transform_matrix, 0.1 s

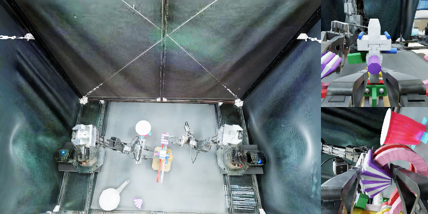R 102 -27 130, 22 97 3, 21 -2 -98, 43. L 0 28 132, -15 -99 -2, -99 15 0, 19. Camera -219 16 1240, 44 -1 -90, 1 -100 1
right matrix: 0.951 0.212 0.224 0.102 -0.225 -0.016 0.974 -0.027 0.210 -0.977 0.032 0.130; gripper: 0.043
left matrix: -0.004 -0.989 -0.149 0.000 -0.024 0.149 -0.988 0.028 1.000 0.000 -0.025 0.132; gripper: 0.019

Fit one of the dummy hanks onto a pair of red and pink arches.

right matrix: 0.968 0.112 0.227 0.107 -0.227 -0.012 0.974 -0.028 0.112 -0.994 0.014 0.128; gripper: 0.000
left matrix: -0.004 -0.989 -0.148 0.000 -0.023 0.148 -0.989 0.028 1.000 0.000 -0.024 0.132; gripper: 0.008
